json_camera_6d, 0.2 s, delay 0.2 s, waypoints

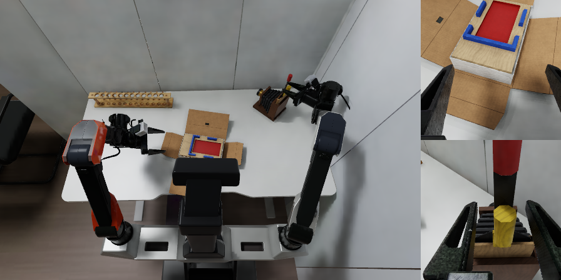R 338 -231 1015, -70 -53 48, 70 -63 33, 41. L -198 6 965, 93 4 36, 14 87 -48, 84. Camera 986, -1 -48 -88
{"right": {"position": [0.338, -0.231, 1.015], "rotation": [-0.128, -0.562, -0.817, 0.703, -0.632, 0.325], "gripper": 0.041}, "left": {"position": [-0.198, 0.006, 0.965], "rotation": [0.331, -0.496, -0.803, 0.143, 0.867, -0.477], "gripper": 0.084}}

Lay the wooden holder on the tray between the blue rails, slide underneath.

{"right": {"position": [0.344, -0.226, 1.023], "rotation": [-0.141, -0.582, -0.801, 0.697, -0.633, 0.337], "gripper": 0.042}, "left": {"position": [-0.198, 0.006, 0.965], "rotation": [0.335, -0.494, -0.802, 0.135, 0.868, -0.478], "gripper": 0.085}}
